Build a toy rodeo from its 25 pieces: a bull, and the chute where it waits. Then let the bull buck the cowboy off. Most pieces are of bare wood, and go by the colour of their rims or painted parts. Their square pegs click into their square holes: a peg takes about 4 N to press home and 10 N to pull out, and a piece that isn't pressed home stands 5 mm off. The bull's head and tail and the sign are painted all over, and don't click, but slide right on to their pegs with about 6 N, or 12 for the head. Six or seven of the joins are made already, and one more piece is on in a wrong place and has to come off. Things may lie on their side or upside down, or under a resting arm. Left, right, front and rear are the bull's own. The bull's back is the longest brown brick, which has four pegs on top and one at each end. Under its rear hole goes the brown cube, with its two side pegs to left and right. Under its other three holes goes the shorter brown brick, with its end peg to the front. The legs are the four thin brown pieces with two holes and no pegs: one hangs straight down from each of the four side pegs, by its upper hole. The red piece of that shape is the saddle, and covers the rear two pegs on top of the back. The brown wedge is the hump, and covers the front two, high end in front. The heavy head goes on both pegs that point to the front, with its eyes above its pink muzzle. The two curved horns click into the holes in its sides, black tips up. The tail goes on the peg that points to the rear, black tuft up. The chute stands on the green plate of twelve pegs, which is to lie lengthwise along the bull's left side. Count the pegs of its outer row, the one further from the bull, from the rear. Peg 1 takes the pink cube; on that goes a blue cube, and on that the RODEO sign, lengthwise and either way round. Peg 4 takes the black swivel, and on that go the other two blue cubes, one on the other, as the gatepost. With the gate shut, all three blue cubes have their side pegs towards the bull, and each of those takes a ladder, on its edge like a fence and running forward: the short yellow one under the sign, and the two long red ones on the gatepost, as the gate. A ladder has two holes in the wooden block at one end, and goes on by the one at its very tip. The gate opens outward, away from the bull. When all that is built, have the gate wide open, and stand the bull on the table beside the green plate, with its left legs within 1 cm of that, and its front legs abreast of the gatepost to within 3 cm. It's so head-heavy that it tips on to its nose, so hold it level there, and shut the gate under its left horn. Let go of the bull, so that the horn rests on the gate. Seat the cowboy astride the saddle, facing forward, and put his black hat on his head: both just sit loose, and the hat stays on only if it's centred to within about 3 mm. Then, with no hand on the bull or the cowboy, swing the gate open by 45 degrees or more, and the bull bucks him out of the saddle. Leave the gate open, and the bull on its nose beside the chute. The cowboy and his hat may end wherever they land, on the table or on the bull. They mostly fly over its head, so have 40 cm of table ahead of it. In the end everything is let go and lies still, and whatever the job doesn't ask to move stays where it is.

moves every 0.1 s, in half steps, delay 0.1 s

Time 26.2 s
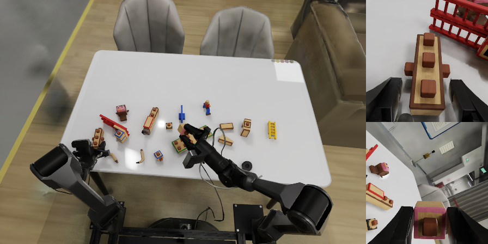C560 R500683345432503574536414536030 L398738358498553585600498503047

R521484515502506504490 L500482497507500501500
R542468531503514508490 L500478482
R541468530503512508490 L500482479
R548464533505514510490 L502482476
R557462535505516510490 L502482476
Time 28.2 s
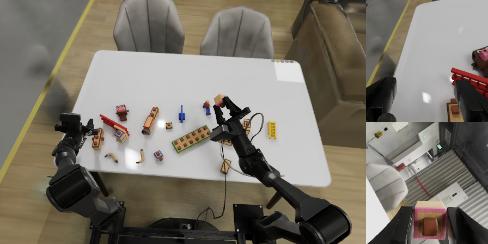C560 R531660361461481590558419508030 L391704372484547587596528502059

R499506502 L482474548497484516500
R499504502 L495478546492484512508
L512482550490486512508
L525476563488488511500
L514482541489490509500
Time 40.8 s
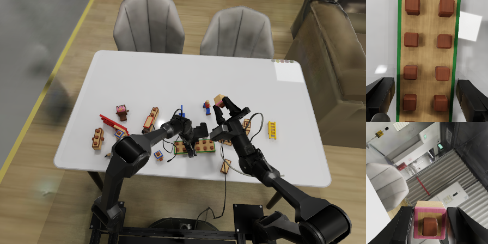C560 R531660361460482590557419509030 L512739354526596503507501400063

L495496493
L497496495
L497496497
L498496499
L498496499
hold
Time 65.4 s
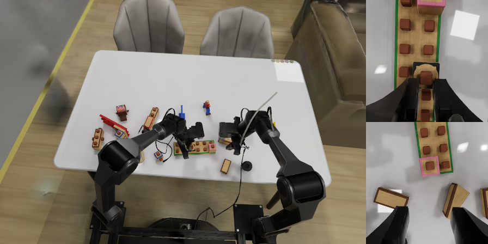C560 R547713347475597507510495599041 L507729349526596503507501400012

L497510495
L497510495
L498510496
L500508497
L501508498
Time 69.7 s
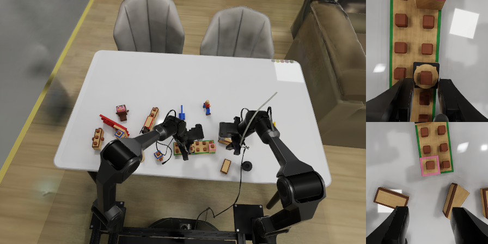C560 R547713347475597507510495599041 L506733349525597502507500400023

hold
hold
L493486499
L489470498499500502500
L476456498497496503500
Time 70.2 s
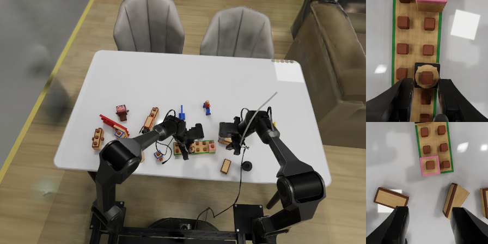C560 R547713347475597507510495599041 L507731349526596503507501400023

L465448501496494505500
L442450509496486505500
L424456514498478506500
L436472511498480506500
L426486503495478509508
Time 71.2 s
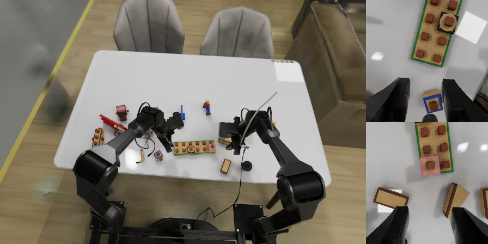C560 R547713347475597507510495599041 L484716351521597508531501405030

L405504500491466511507
L404506504491466511507
L414508505491468511500
L413510507491468511505
L409512511490466512500
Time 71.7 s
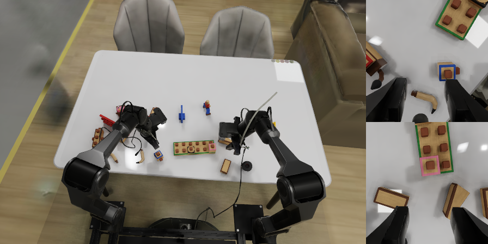C560 R547713347475597507510495599041 L467714353515598511551502414038

L416514512488468511500
L415514519491468511500
L416514528492468509500
L416514533493468508500
L415518535492468509500
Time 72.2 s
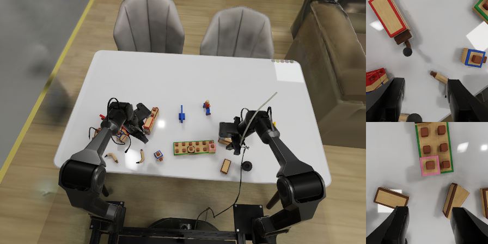C560 R547713347475597507510495599041 L451713357509599513568503427041

L412522535492468509500
L423522529492474509500
L424524524491476508500
L429524521492478506500
L437522515492480506500
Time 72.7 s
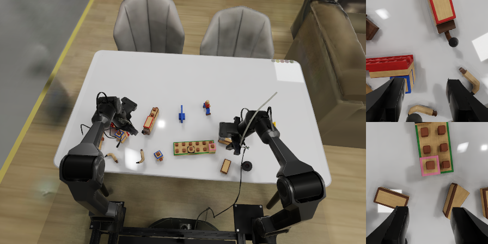C560 R547713347475597507510495599041 L437714364504599514581505441041

L445524506489482506500
L452524498488486505500
L457526495486488504500
L462524491486488504500
L472520492486492504500
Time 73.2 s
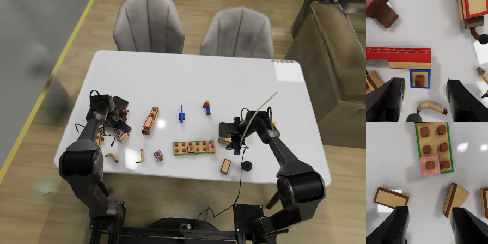C560 R547713347475597507510495599041 L429716366501599512586505449041

L478524492488494505500
L484528491489496504500
L484532491489496504500
L484536488487496502500
L485536487487496502500
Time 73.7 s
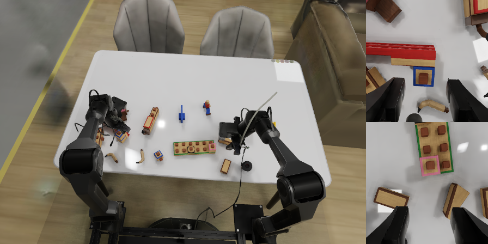C560 R547713347475597507510495599041 L428717365500600510587505451041

L485530490489498504500
L487524491492498503500
L487522491492498503500
L487522491492498503500
L487520491492498503500
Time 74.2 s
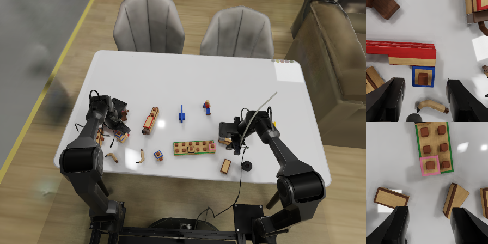C560 R547713347475597507510495599041 L427719365500600508587504451041

L490518494493498502500
L494512495
L497506497
hold
hold
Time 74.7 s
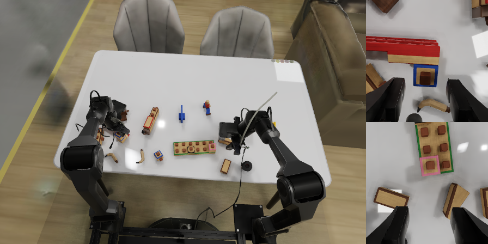C560 R547713347475597507510495599041 L426721364499600505588503452041

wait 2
L500518497496500499500
L500536497493500499500
L501550498490502499500
L500552500492502501500
L502538501494502500500
L502530501
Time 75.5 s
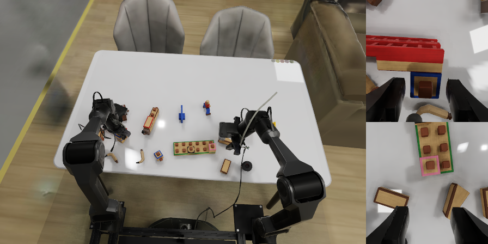C560 R547713347475597507510495599041 L426729363500600499588500452041

L502526501
L503524500
L503516500
L503512500
L503512500
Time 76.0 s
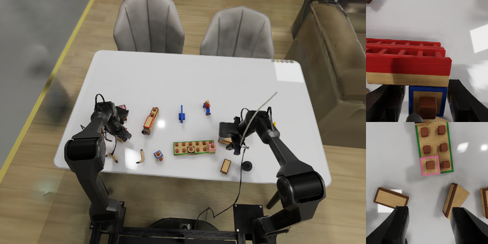C560 R547713347475597507510495599041 L425734364500600499588500452041

L503516500
L503518500
L504516501
L503510500
L503504500
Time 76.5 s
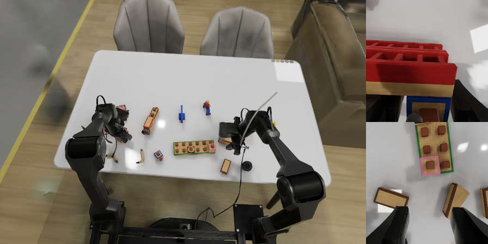C560 R547713347475597507510495599041 L425737363500600499588500452041

L503500500500502500460
L503500500500504500460
L503500500500504500469
L504498501500502500469
L503498500500502500469
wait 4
L500482500
L500464500
L507446495502496501490
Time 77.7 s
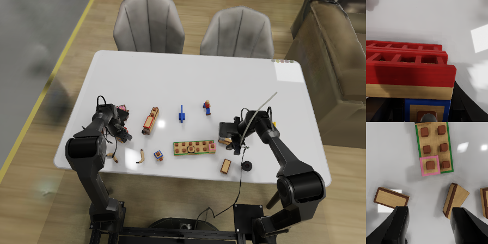C560 R547713347475597507510495599041 L425737363499600499588500452031

L514428493505490504490
L529414485510480506490
L539410476513472509490
L548410462519464508490
L551416449521458510490
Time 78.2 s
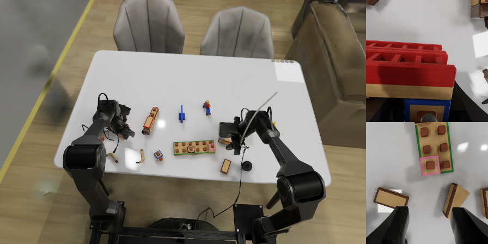C560 R547713347475597507510495599041 L431724361496600504591505459031

L547424443522456505490
L542430441523454504490
L540442447524454500490
L538454453524454497490
L544470467521454491490
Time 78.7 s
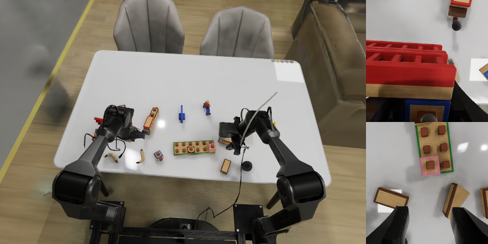C560 R547713347475597507510495599041 L442710349490598517598512487031

L551484478516454487490
L559508498505458485490
L566526515495462485490
L559532524492470488490
L561542534489476488490
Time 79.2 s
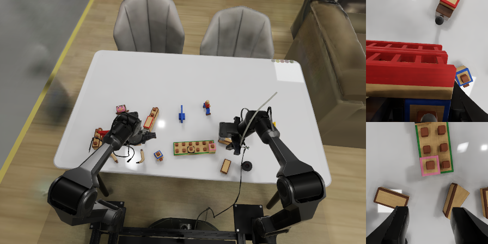C560 R547713347475597507510495599041 L453709345492598518599505515031

L558550540486480488490
L557552541486482488490
L554556538485484490490
L555558534485484490490
L549560529487484491490
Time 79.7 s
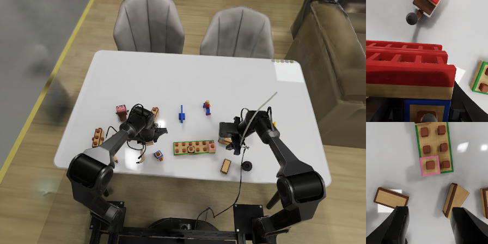C560 R547713347475597507510495599041 L464720351496600507597502526031

L543554524489484491490
L531540519492488493490
L524532515495490493490
L519528511497492495490
L516526509498492496490
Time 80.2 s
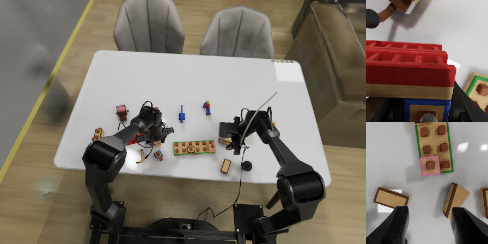C560 R547713347475597507510495599041 L470731354499600499595501532031

L512520508500494497490
L509516505500494497490
L507514504
L504516501
L503518500
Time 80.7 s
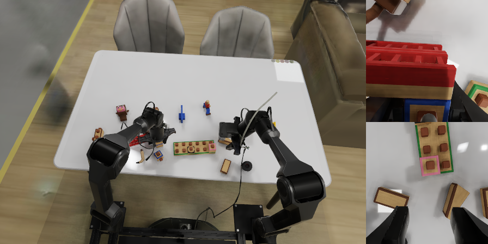C560 R547713347475597507510495599041 L472735356500600499594500533031

L501516498
L501510498
L503504497
hold
hold
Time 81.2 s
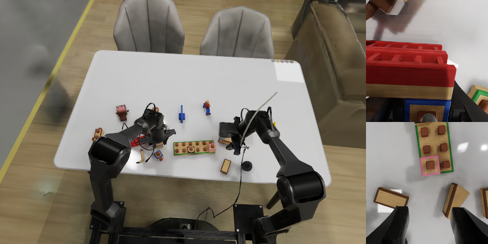C560 R547713347475597507510495599041 L472737356500600499594500533031

hold
L501500498498496499514
L501500498498496499511
L500500500500498500509
hold
hold
